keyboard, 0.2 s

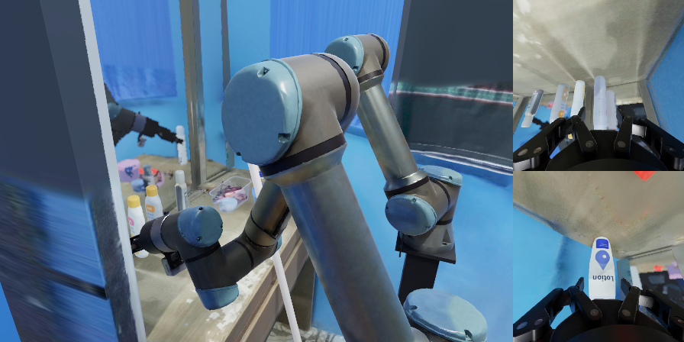R 25 531 1386, -27 50 83, -95 0 -31, 78. L -300 522 754, -67 50 55, -64 0 -77, 67. Camera 645, 0 41 91, 100 0 0

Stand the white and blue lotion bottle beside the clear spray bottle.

R> f1 x40
